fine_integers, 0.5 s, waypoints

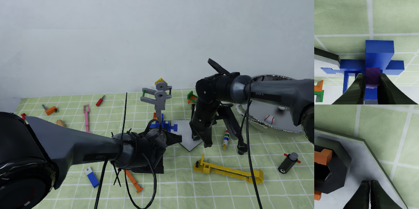R 383 -82 26, 8 10 -99, -98 -14 -10, 0. L 387 40 40, 71 -5 -70, 7 100 -1, 11. Camera 13 14 547, 71 4 -70, 0 -100 -7
38279,-8214,2586,-22837,19638,30,0,38704,4047,3990,786,23417,-425,1148

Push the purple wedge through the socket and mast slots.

37740,-8398,312,-23066,19820,308,0,38587,4090,3888,951,23050,-431,0
